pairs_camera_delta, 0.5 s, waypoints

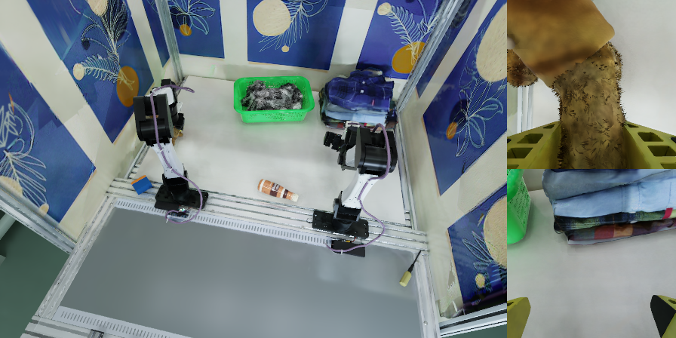R 376 -133 1210, 10 -45 89, 98 22 0, 93. L -352 -178 1233, -18 37 91, 98 13 14, 40. Camera 981, 0 -59 -81

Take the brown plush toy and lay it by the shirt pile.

R: position x=-24 y=-4 z=-86 rotation rx=+1.9 ry=-2.7 rz=-13.4 | L: position x=+31 y=-31 z=-83 rotation rx=-1.9 ry=+12.7 rz=+16.9 grip=-40
